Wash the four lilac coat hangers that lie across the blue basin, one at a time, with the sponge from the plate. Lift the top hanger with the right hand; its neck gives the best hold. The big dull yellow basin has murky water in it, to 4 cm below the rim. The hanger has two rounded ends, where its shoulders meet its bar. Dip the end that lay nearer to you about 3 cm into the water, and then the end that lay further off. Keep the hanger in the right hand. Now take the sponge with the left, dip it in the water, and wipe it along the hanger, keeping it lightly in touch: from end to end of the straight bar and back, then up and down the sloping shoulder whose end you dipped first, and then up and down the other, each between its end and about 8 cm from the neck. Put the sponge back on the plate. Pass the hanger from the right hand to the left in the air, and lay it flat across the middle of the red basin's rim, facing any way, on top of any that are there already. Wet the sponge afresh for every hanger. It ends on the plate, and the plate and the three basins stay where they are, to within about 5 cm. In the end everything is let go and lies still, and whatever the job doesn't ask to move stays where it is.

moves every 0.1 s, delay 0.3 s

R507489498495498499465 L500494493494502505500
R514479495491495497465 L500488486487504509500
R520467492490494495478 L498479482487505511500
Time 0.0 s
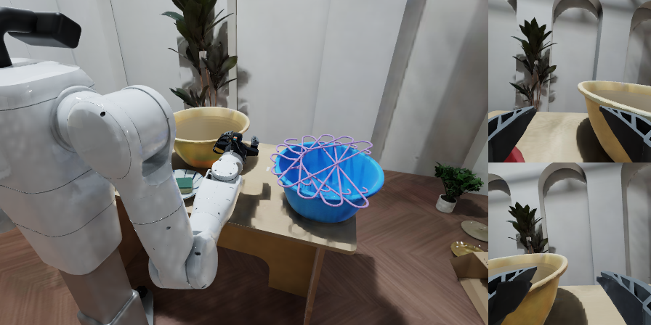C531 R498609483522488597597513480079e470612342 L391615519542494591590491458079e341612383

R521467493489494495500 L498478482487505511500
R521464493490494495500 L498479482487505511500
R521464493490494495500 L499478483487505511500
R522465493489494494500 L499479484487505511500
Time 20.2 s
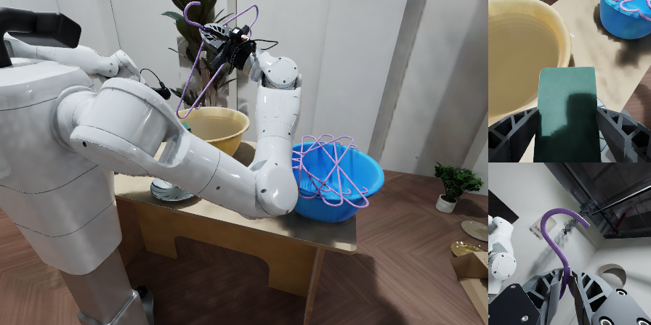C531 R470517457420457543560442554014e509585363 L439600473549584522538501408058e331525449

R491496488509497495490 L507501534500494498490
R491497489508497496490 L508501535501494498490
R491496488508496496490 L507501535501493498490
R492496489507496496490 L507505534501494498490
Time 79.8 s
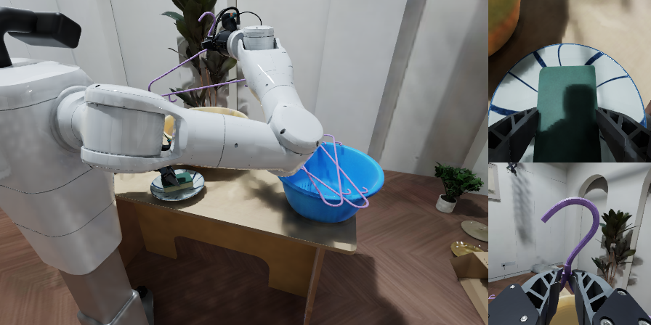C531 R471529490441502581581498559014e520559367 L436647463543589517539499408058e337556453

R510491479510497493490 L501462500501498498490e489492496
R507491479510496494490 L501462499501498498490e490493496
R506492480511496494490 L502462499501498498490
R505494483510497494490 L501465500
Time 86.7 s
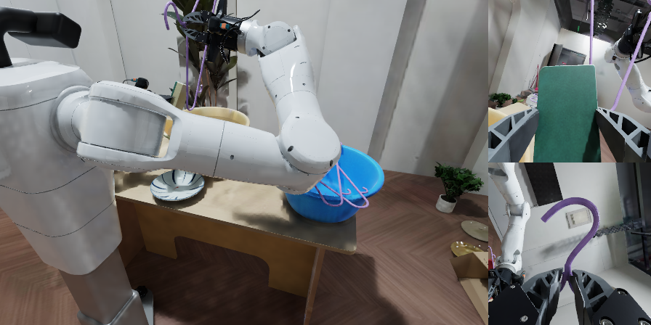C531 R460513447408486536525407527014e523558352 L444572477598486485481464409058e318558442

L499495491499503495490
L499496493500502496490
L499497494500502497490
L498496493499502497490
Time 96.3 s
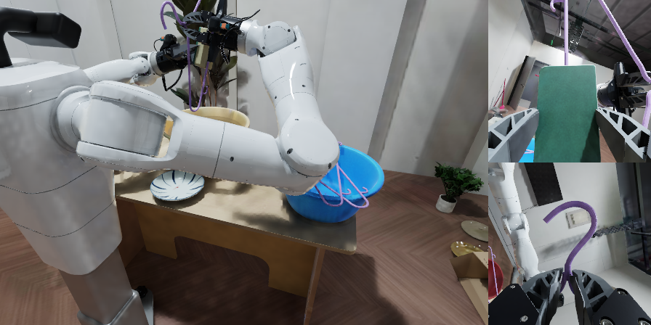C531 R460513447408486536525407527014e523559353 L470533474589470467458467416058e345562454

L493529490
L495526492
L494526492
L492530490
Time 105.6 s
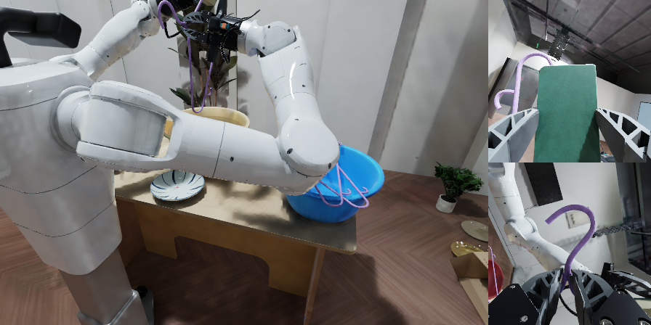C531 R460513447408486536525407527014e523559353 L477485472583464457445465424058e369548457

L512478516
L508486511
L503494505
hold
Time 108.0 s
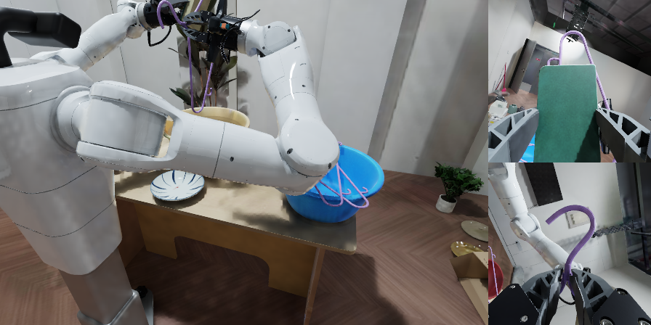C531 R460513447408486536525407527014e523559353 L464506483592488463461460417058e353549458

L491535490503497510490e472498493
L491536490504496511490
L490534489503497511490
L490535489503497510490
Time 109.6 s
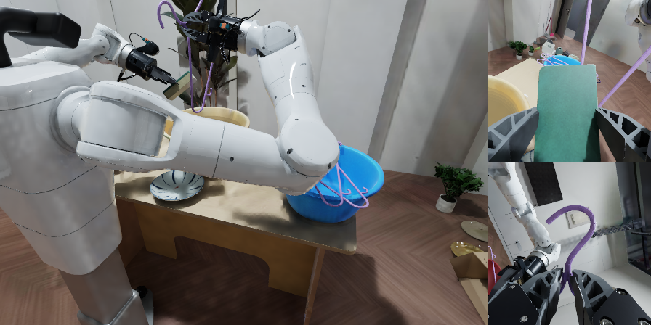C531 R460513447408486536525407527014e523559353 L448561469587547486503466406058e322550446

L490534489503497510490
L490534488502497510490
L490535489502497511490
L491534489503497510490e498496499
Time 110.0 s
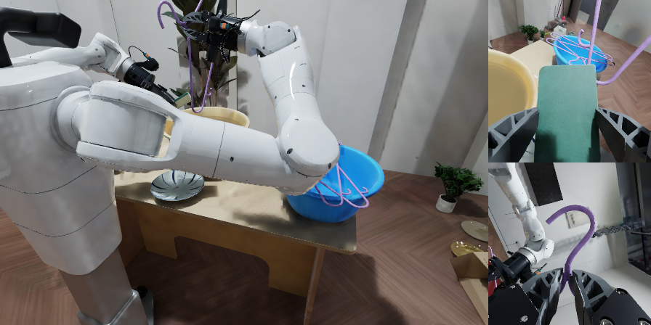C531 R460513447408486536525407527014e523559353 L444575466580560493513472405058e319549444

L491534490503497510490e499495500
L491535491503497510490
L493535492502498509490
L495536492501498508490
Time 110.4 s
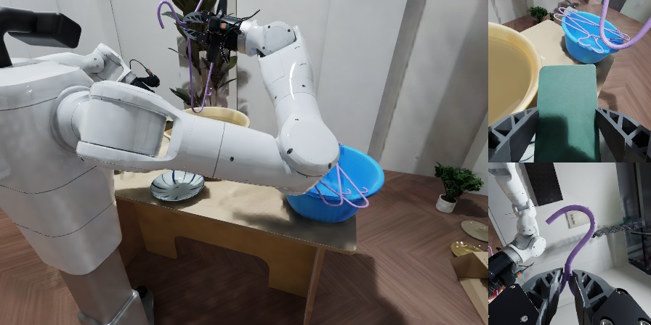C531 R460513447408486536525407527014e523559353 L440589463570571500522478405058e318549444

L495537494502497508490
L496537495502498508490
L497537496501498507490e511500508
L498537499501497507490e513500508
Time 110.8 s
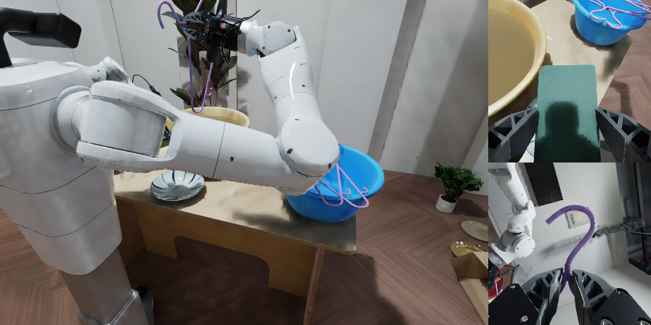C531 R460513447408486536525407527014e523559353 L437603461560579506529486405058e320550445

L498537501502498507490
L500536502501498506490
L499538503501498506490
L500537504501498506490
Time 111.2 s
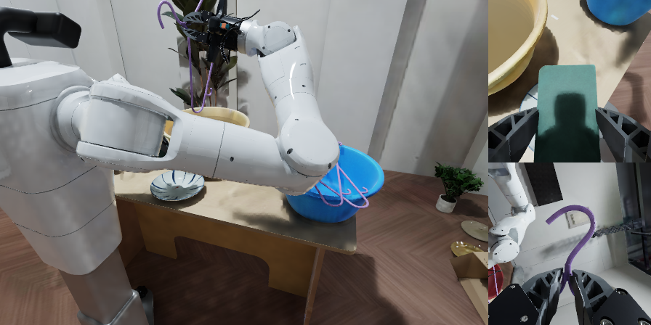C531 R460513447408486536525407527014e523559353 L436618461552585511533492406058e324552448

L500537502501498506490
L500537502501498505490
L500534501500498504490e516506505
L499524501500498503490e512502505
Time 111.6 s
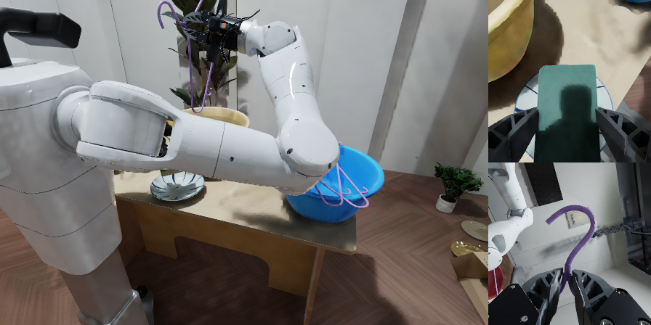C531 R460513447408486536525407527014e523559353 L437632462544589514536497407058e331556450

L499518502
L500516502
L499517499500500501490
L499515499
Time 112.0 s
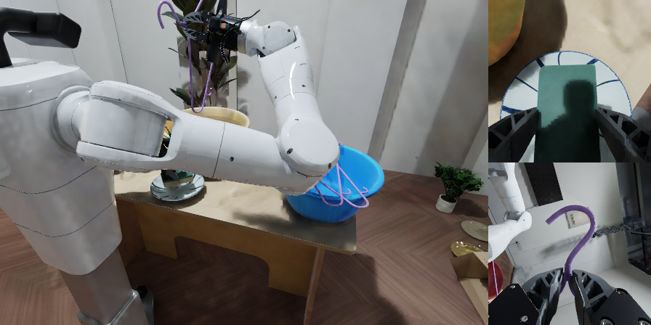C531 R460513447408486536525407527014e523559353 L437644463540590516538500408058e336559452

L500512499
L499507499
L499506499
L500507499
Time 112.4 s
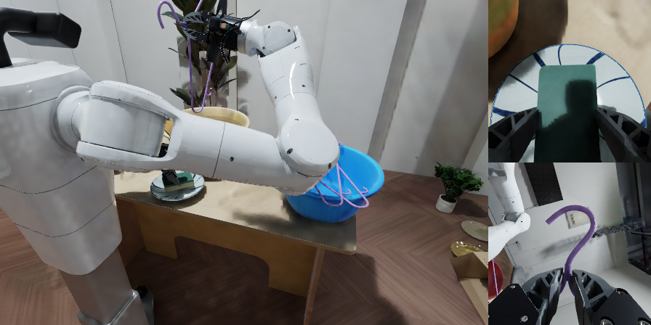C531 R460513447408486536525407527014e523559353 L437649464539591517538501407058e338561452

L500509499
L500508499
L499506499
L499504499499499501522
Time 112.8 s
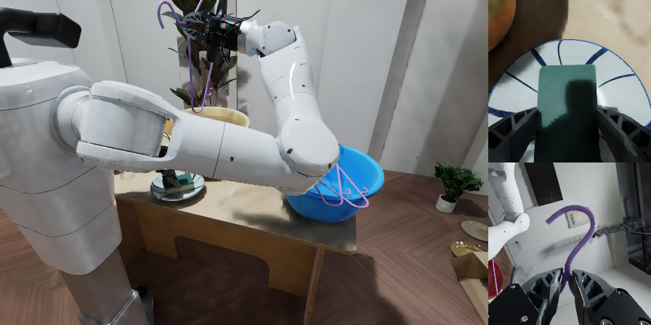C531 R460513447408486536525407527014e523559353 L437652464539591517538501407058e338562452

L500502499499499501522
L500501500500500500518
hold
hold
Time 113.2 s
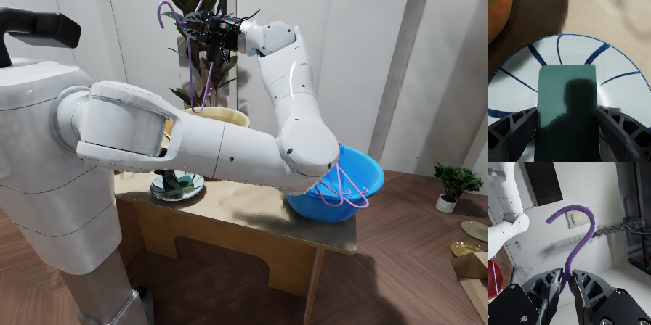C531 R460513447408486536525407527014e523559353 L437653463538591516538500408068e339562452

hold
hold
hold
hold
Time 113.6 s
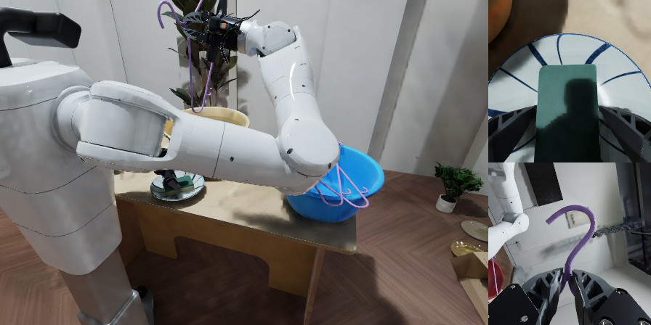C531 R460513447408486536525407527014e523559353 L436654463538591516538500408078e338562452

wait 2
L495487498
L490475495
L493458496499502495500
L497447496498504491500
L500441499497504487500
L504439498496505484500
L504439499496505483500
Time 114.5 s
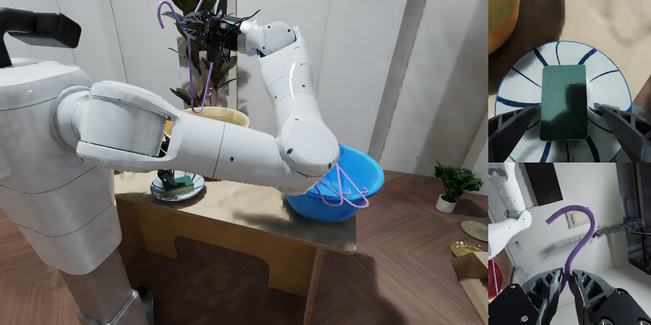C531 R460513447408486536525407527014e523559353 L433639461544589513536495407078e330557449

L504438500497505483500
L506439501496506483490
L508440503496506483490
L510443507496505483483
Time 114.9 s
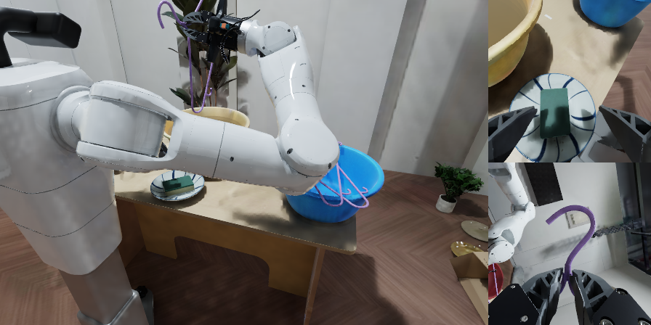C531 R460513447408486536525407527014e523559353 L435615459564577502526481405078e318550443

L511445509496505483488
L513449511495505482483e500504500
L515451513495505482488e505507504
L518456515495505483483
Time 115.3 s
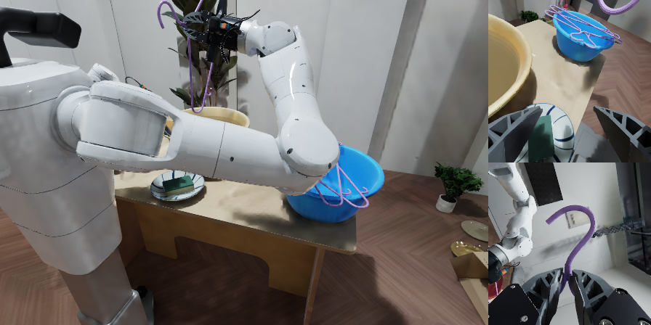C531 R460513447408486536525407527014e523559353 L438595459579561491512470405061e313547439

L520459515495506483488
L520461516494506482493
L521462517494505482500
L521462518494505483500
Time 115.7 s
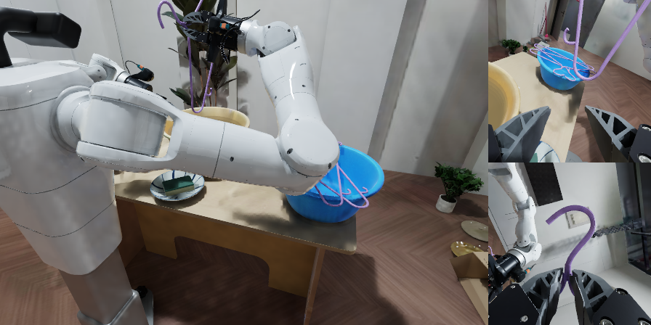C531 R460513447408486536525407527014e523559353 L446573463591534478492461408037e316549442

L521462517494506483500
L521462517494505483500
L521462517494505483500
L521461517495506483500e539516514
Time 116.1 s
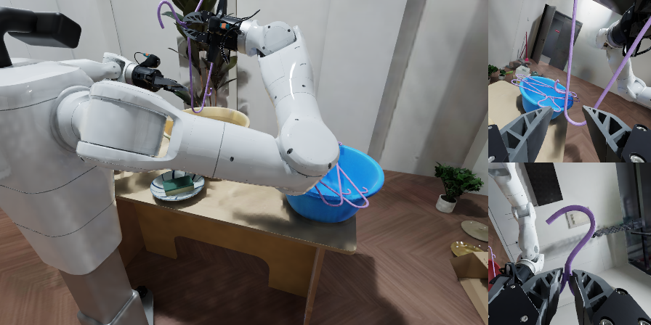C531 R460513447408486536525407527014e523559353 L454558468594511469476458413036e324551448

L522462518495505482500e543516513
L521461518493505482500
L521462517494506483500
L513477512497503490500
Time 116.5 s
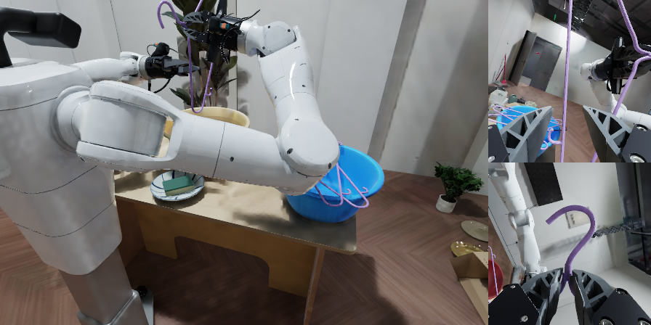C531 R460513447408486536525407527014e523559353 L463540474589481460455460420036e341555454

L505492506499500497500
L499498503
hold
hold
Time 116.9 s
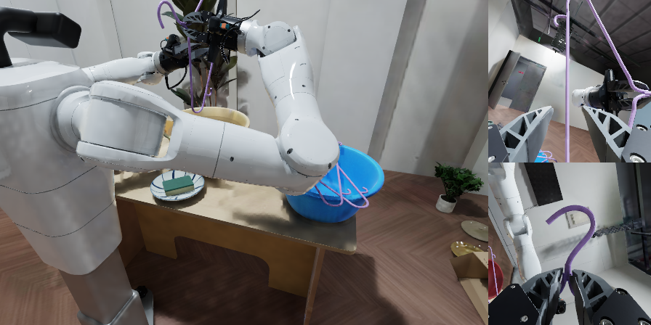C531 R460513447408486536525407527014e523559353 L469531478583466456445463425036e353557457

L510494496500499500500
L518491492500498500500
L516491489
L512493491
L511494494500499500500
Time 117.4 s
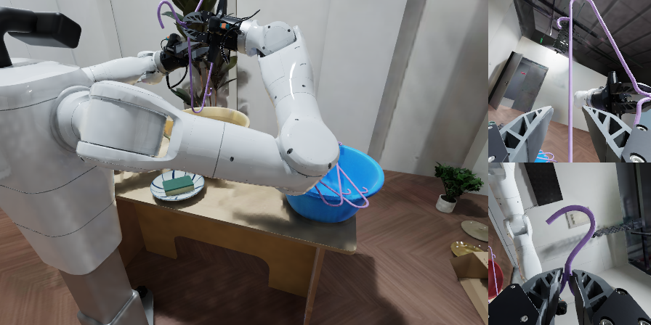C531 R460513447408486536525407527014e523559353 L472529478584466458447463424036e354557457

L511494493
L509495494
L507495495
L504497498
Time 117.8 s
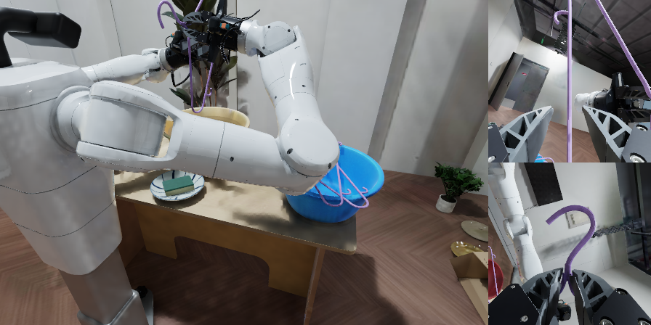C531 R460513447408486536525407527014e523559353 L476527475585466459448463423036e356557457

L504497498
L506497497
L507497497
L505497497
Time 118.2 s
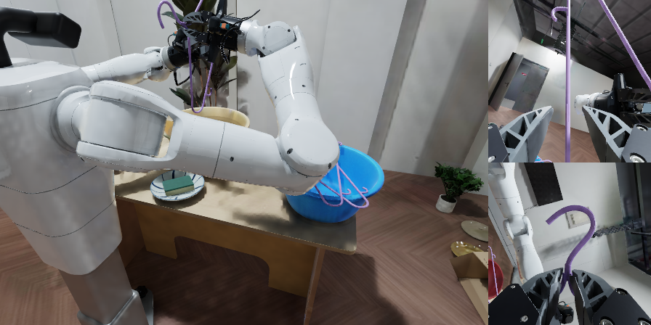C531 R460513447408486536525407527014e523559353 L479526474584466459448463423036e358556457

L502498499500500499464
L501499500500500499464
L501500500499500500478
L500501500499500500495
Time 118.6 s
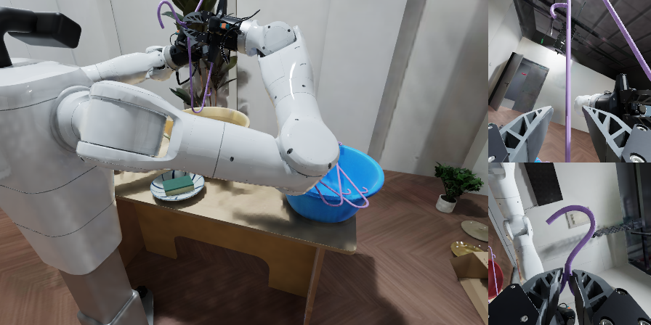C531 R460513447408486536525407527014e523559353 L481525473584466459448463423029e359556457

L500501500500500500495
L500500500500500500495
hold
hold
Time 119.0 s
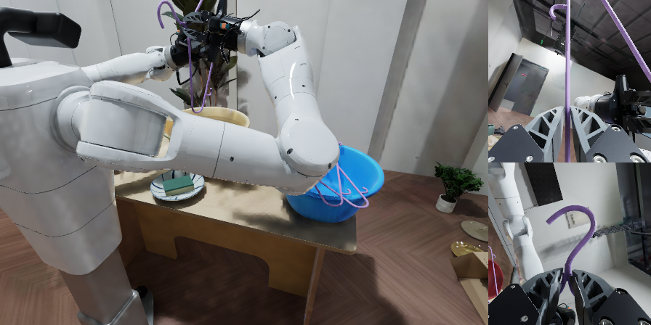C531 R460513447408486536525407527014e523559353 L481525473584465459447463423006e359556457

hold
hold
R500500500500500500531
R500500500500500500531
R500500500500500500524
R500500500500500500506
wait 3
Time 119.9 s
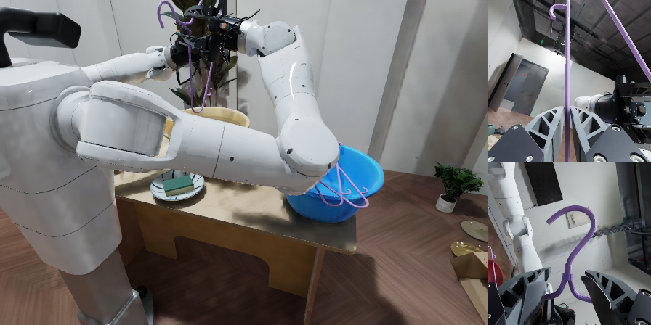C531 R460513447408486536525407527044e523559352 L481525473584465459447463423006e358556457

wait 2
R514504496499501499500 L488501508
R528508492497502497500 L477501516500499501495
R530509493497503497500 L476502519
R524511498495504496500 L476506517499497503495
R521516501492506494500 L474512517497495505495
R519515501492506493500 L474515518497494505495
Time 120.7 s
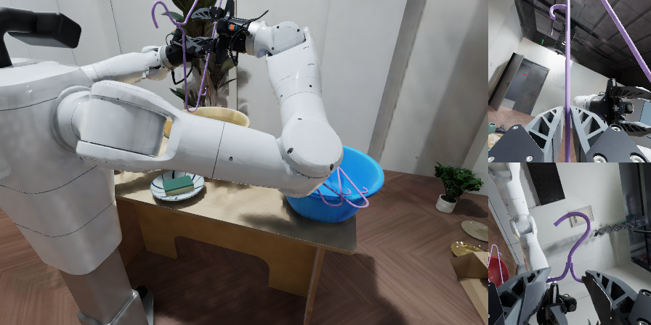C531 R466515444408489537523407529044e523557349 L475525476585466460448462423006e355556457

R517516502491506492500 L475519514497494506495
R516517503491506492500 L475522513496492507495
R515516503491506493500 L475524511496492508495e468509488
R515516503491506493500 L476524509496492508495e470508487
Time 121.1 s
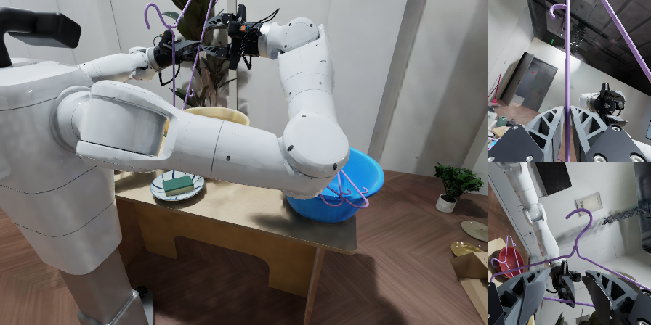C531 R475522445411503545516409539044e524554344 L464531484590471468458456421006e344557455

R515516503491506492500 L474521510496492507495
R514516503491506492500 L474522510496492508495
R514516503491506492500 L474522510495492508495
R515516503491506492500 L473522508495491508495
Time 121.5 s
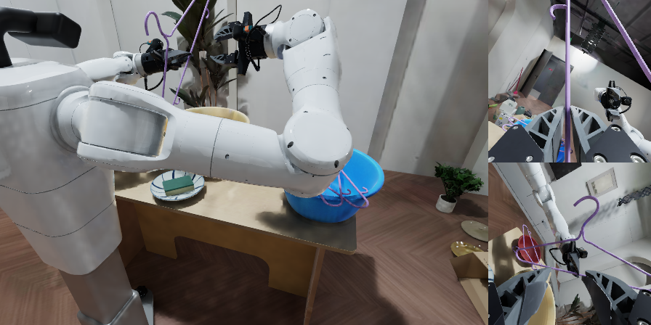C531 R481530446416519551510414550044e524552343 L454540490596480481473447420006e331558450

R515515503491506492500 L473522508496491508495
R514515503491505492500 L473522507496492508495
R513515503491505493500 L472522507495492509495
R513514504492506493500 L472522507495491509495
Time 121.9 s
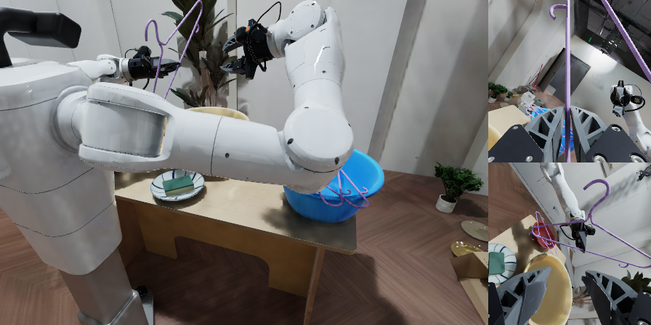C531 R486536447423534554506419559044e525550343 L444548494599489494488440421006e321557444

R513515503492506492500 L472521506495491509495
R513515503491505492500 L472522505495491509495
R513515503491505493500 L471521505495491509495
R513515504491505493500e501490506 L470521504495491509495
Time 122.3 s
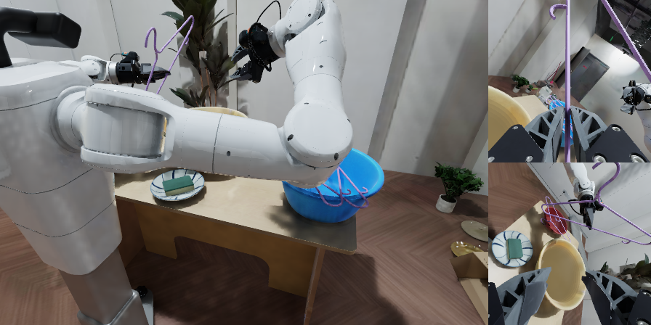C531 R492543448432549555503427569044e525549345 L433556497600502507506435425006e311554437

R513516503491505493500e501489505 L470520504495491509495
R515515502491506492500 L470520504495491509495
R515515503491506492500 L470519503495490510495
R514516503491505492500 L469519503495490510495
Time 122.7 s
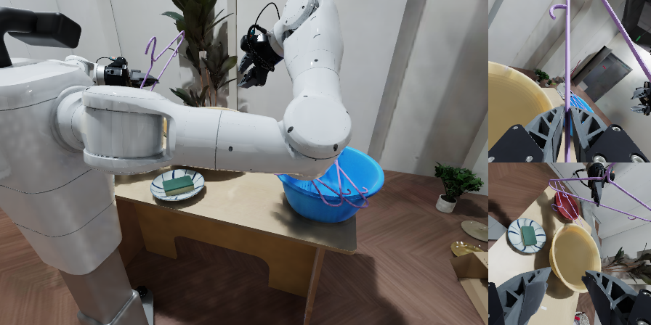C531 R498551450444565551501438579044e525547349 L419565500596517521527431433006e303549428

R514516503491505493500 L469518501495490510495
R515516503491506493500e500488507 L468518502494489510495
R516517503491506493500e500483505 L468517501494489510495
R518517503491506492500 L468516501495489511495
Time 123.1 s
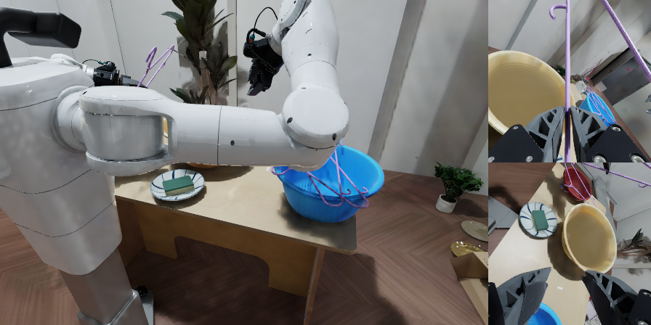C531 R504557451455576547502448585044e525545351 L408572502590530532544432442006e298545421

R519517503491506492500 L468514500495489511495
R517518502490505492500 L469512500494488511495
R519519502490505492500 L468512500494488511495
R520518502491506492500 L469512500495489511495e497488490
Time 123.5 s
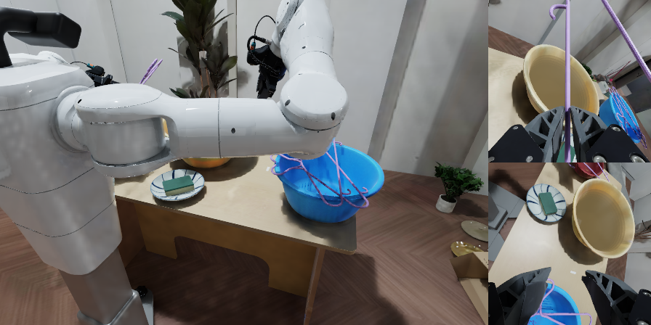C531 R512565452468587539505461592044e525539355 L392580503576549544565437458006e294541413

R520519502491506492500 L469514502495488512495e499489493
R520519502490505492500 L469517502494488512495
R521520501490506492500 L470517503494488511495
R522519501491506492500 L470517505494488511495
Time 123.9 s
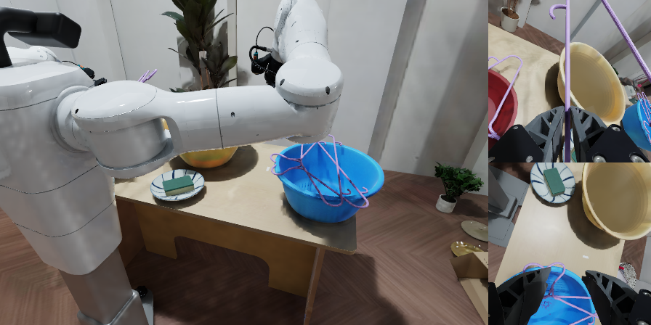C531 R519573452480593530508471595044e524535359 L381585503560563550579445475006e293538408

R521520501491506492500 L472518506494489511495
R521521502490506492500 L472519508495489510495
R521521502490506492500 L473521509495489510495
R522520501490506492500 L474522510495489510495
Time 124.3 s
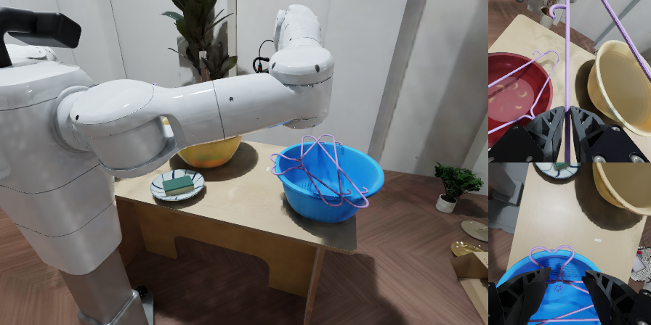C531 R527581453492598518514483598044e522531365 L368593504539576552591458494006e293537409

R522520501490506492500e488491525 L476523511495489509495
R522520501490506492500e486492527 L476523512495490508495
R514511501494503495500 L476524513495490508495
R505504500 L476526513495490509495
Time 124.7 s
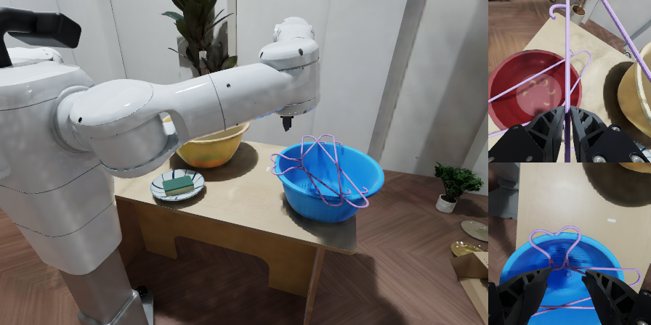C531 R536589454504600505521495598044e519529373 L356602508518584551595473512006e295541414

R500501500 L479525512495491508495
Re497490500 L483521511496493506495
Re496487501 L486517509497494505495
R503498499 L492510505499496503495
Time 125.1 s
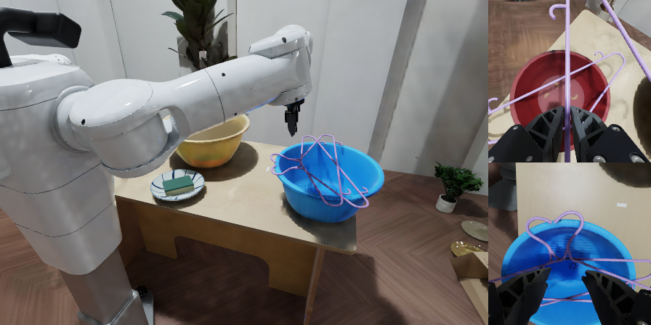C531 R541593454510599497524500597044e516527380 L347611513501589546595486526006e298546421

L494509504499497503495
L492509505498497503495
L493510504498497503495
Re495486501 L494507504499497502495
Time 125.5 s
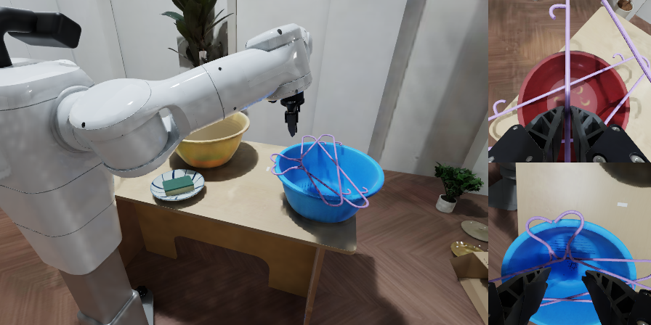C531 R541593454510599497524500597044e515524380 L342616516492590543594493533006e301550425

Re494485502 L496506504499497502495
R504498498 L494505504499497502495
L495505504499498502495
L494505504499498502495
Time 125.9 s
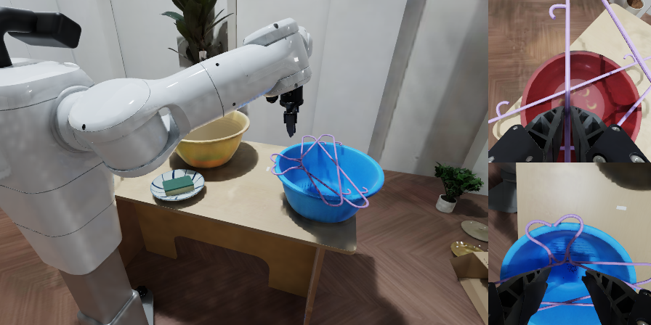C531 R540594454509600497524500597044e514523380 L340620517487591540593497537006e303552427

L497504502
Re496492501 L499501501
Re496492501
R501498500
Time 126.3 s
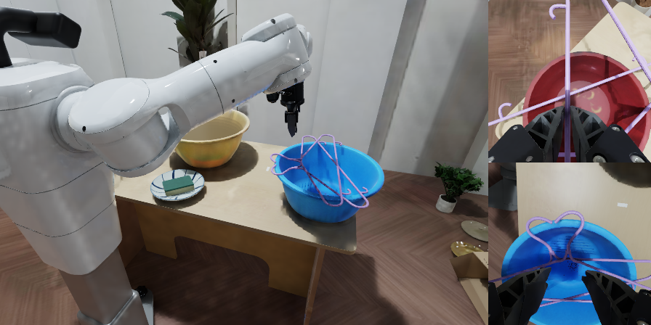C531 R541593454510599497524500597044e513521380 L338622518484591539592500539006e304554429

hold
hold
R501514500501500500484 L499514501
R503529499501500500484 L498527501
